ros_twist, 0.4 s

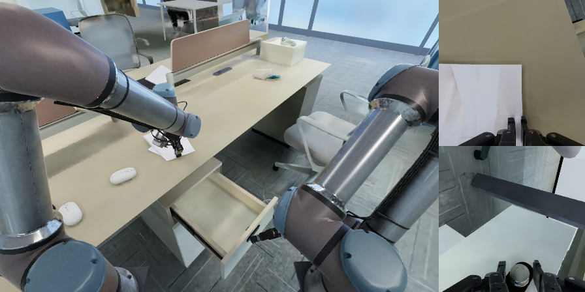R 215 -132 122, -5 89 -45, -42 39 82, 36. L 537 177 271, 0 0 -100, -89 -45 0, 9. Camera -145 -2 912, 75 -1 -66, -3 -100 -2

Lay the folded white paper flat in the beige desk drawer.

right_twist: {linear: {x: 0.000, y: 0.000, z: 0.000}, angular: {x: 0.00, y: 0.00, z: 0.00}}
right_gripper: {position: 0.037}
left_twist: {linear: {x: 0.031, y: 0.016, z: 0.158}, angular: {x: 0.00, y: 0.00, z: 0.00}}
left_gripper: {position: 0.000}
